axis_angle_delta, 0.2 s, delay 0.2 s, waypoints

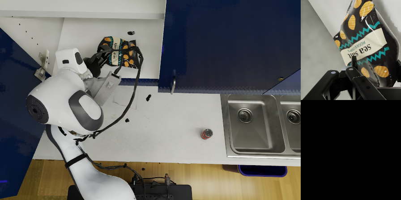R 669 140 716, 78 -30 -55, -34 54 -77, 50. Camera 276 -12 1327, 34 0 -94, -1 -100 0

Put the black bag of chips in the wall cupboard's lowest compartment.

position: 4.1 -0.2 -1.5; rotation: -0.42 -0.89 -0.16 1.4; gripper: 4.1
